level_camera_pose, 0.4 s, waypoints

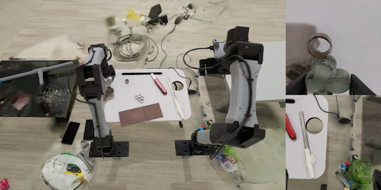R 296 538 441, -1 88 47, 100 -1 4, 98. L -239 784 572, 1 100 -5, 90 2 43, 49. Camera 848, -2 86 50, 100 2 0
R574634360499588547600499504098 L440696393501600495590502543049

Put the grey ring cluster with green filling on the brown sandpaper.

L448693382501600498586500552006
